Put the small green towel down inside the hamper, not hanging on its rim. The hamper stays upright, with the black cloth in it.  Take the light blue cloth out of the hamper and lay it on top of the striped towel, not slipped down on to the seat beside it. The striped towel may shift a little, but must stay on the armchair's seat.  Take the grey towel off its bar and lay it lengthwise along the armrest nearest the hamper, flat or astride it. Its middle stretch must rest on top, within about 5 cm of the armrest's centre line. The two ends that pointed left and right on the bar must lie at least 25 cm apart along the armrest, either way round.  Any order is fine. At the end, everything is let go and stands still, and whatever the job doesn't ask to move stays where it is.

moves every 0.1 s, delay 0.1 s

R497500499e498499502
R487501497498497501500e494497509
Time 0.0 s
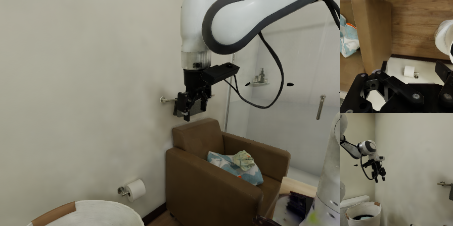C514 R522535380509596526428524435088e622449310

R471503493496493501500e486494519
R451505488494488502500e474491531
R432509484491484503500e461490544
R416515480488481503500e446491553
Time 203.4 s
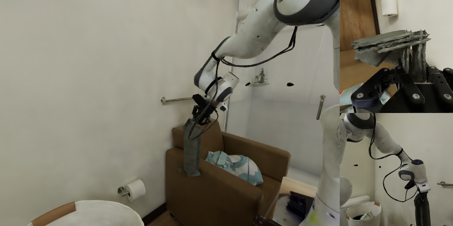C514 R532564469455582535452445568036e586453353

R460442516500497496490
R459446516499496496490
R461454517499496496490
R464460519498497496490
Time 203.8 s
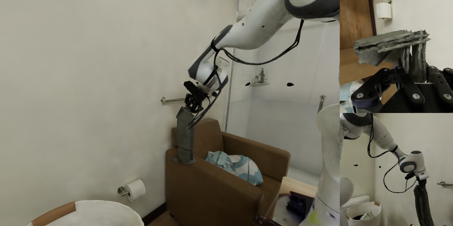C514 R521548472456583534448446566036e588452350

R465466521498497495490
R465470524499497494490
R463474527499497493490
R462477529499497492490
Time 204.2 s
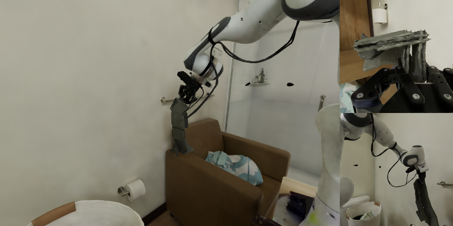C514 R513537476455584531446447565036e586453351

R471486524499498493490
R481495520500499493490e476514514
R491502515500500494490
R495504510499500495490
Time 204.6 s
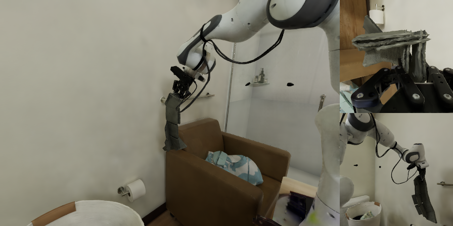C514 R506533480457585531443448564036e581455353

R496503508499500496490
R495501506499499497490
R494501506
R495501504
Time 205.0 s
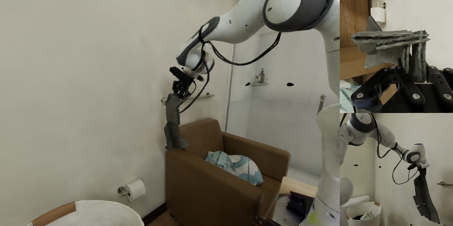C514 R506534481459586530442450564036e579457354

R497501503
hold
hold
R501499499
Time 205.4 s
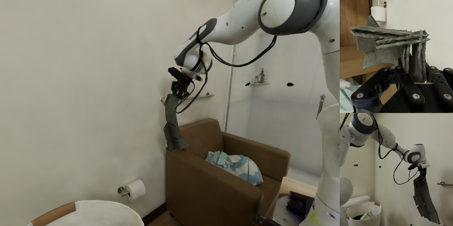C514 R505534482460587530441451564036e578457355

R501499498
R501499498
R501499498
R501499498
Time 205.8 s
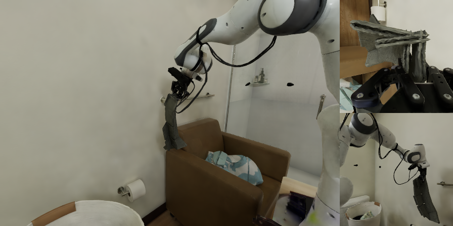C514 R505534482460587530441451564036e578458355

R501499498
R501499498
R501499498
R501499498
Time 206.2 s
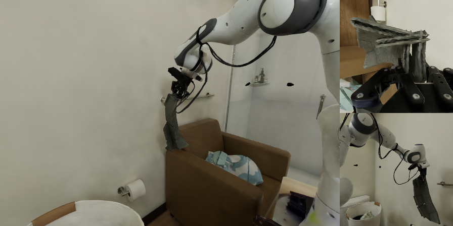C514 R505534482460587530441451564036e578458355

R501499498
R501499498
R501500498
R501501498
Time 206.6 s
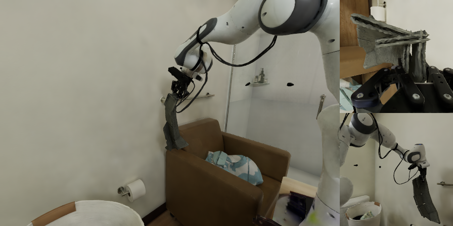C514 R505534482460586530442450564036e578457355

R501502498
R501502498
hold
hold
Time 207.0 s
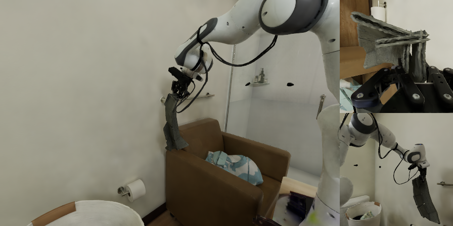C514 R506534482460587530442451564036e578457355

hold
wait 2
R502508511501499499490
R506517523501498499490
R508521529501497498490
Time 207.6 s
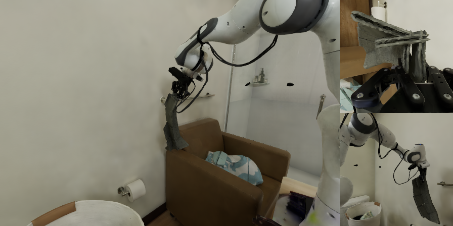C514 R506535482460587530441451564036e578458356

R509528539502497498490
R507530546502496498490
R503528545502497498490
R504530546502497498490
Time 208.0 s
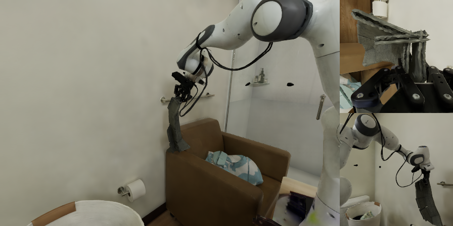C514 R511542490460587529438451561036e575461361

R505531547502496498490
R504528543502496499490
R511530527501498500490
R517531511501500501490
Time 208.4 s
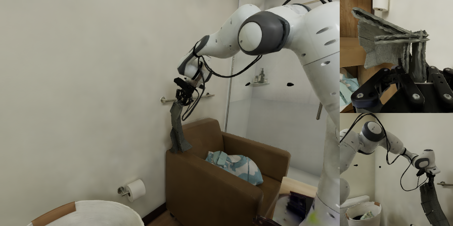C514 R515551499461587529436452559036e572467368

R518528501
R522526490501502503490
R526524481501503504490
R527521475501503504490
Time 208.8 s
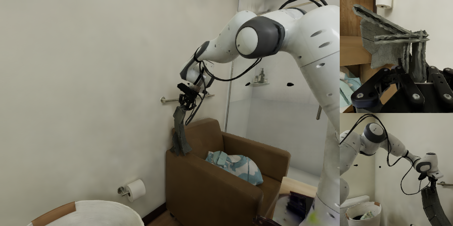C514 R521558497461587529437452560036e573467368

R530519469501504504490
R531518465501504504490
R529518464501504504490
R530520461500504504490
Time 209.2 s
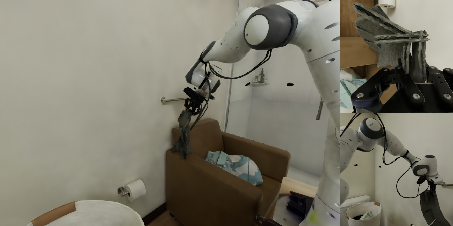C514 R529563490459586531440449562036e577462365

R530521461500504504490
R530520463500504504490
R531519464501505503490
R531518466501505503490
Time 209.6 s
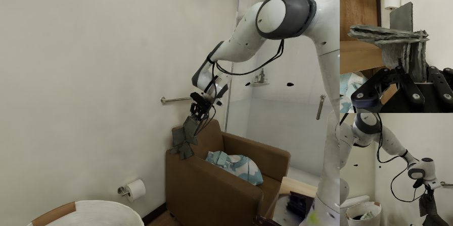C514 R537569480457585531443448564036e582458361

R530516469501505503490
R524511478501504502490
R522509482501504502490
R520507487502504502490
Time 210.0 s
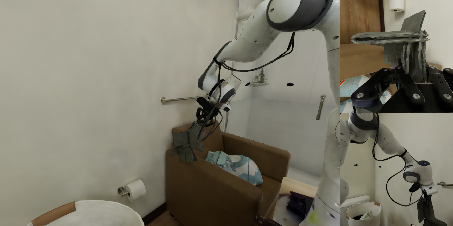C514 R544574471456584531446448566036e586455358

R520506489502504501490
R519506491502503501490
R518504494502503501490
R516503496502503501490
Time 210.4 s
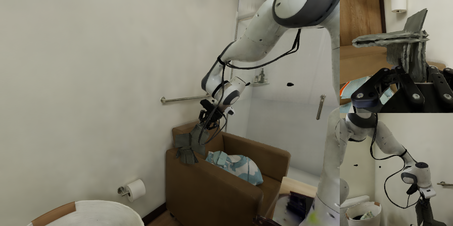C514 R547576467455584532448447567036e589454357

R516503498502504500490
R515503498502504500490
R514503498502504500490
R514502499502503500490
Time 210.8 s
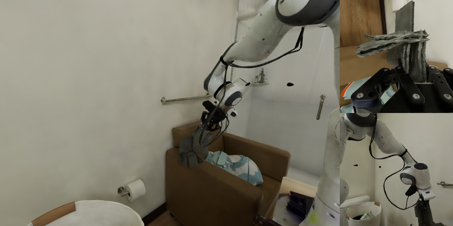C514 R549578464455583532449446567036e590453356

R512501502502503499490
R511499504502503499490
R510498505502503499490
R509499506502503499490
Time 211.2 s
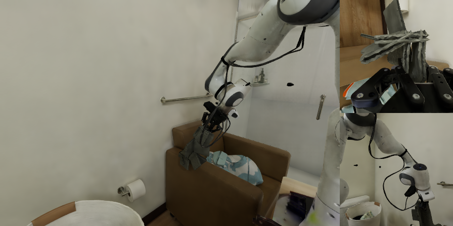C514 R549578463455583532449446567036e590453356

R510499506502503499490
R508499505502503500490
R505500503
R502500502
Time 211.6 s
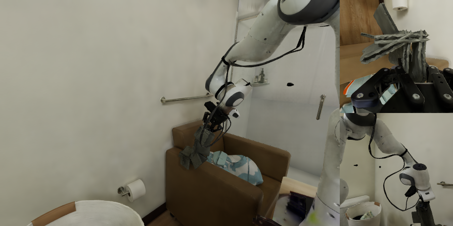C514 R552578465456583535451445568036e591453356

hold
hold
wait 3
R510506499497506504490
R519513497495513507490
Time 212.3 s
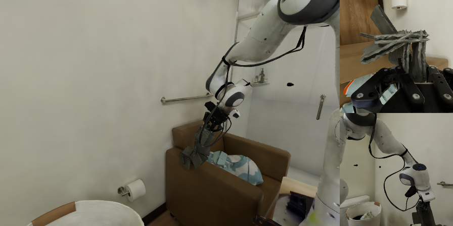C514 R553578465456582536454445570036e591453356

R528519495493518510490
R533524494491520512490
R532530492494513509490
R531535491498505506490
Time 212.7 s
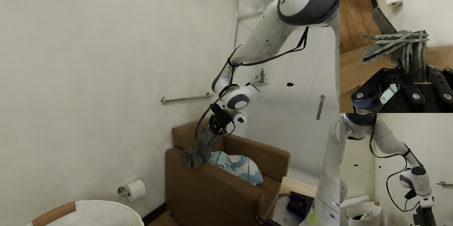C514 R561583463455580539472446579036e592453357

R522529494
R522532494503495500490
R523533495505491498490
R518528497504492498490
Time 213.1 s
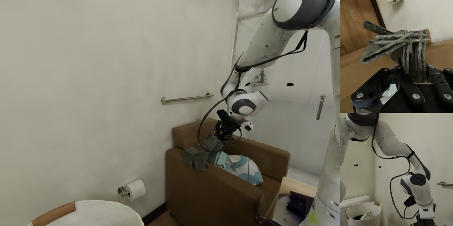C514 R568591460453579540471443577036e591455361

R527527499502496501490
R533526502501500503490
R527520503501501503490
R531519505499504504490
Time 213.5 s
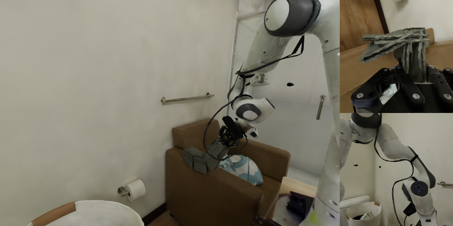C514 R576598458452578541470442575036e590457365

R529517506498505505490
R529515506498506506490
R523512506498505505490
R520511505498504504490
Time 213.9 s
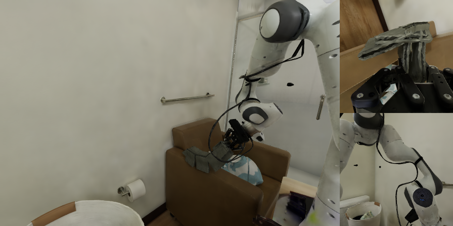C514 R584602459451576542477442578036e591459369

R517510505498503504490
R515510505498503503490
R515509505498503503490
R514509506498503503490
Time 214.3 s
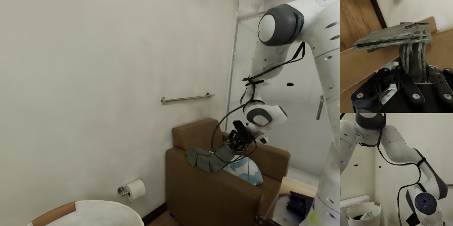C514 R588603459450575543480442579036e591460371

R513508506498503503490
R512508507498504503490
R512507507498504503490
R510507507498503503490
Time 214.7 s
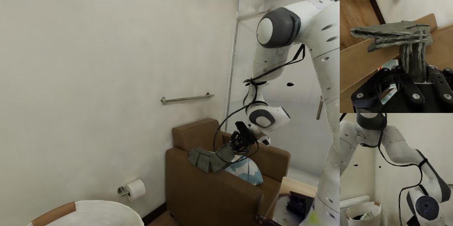C514 R591604459450575544483442580036e592461372

R507505507499502503490
R505505507
R504504507
R503504506
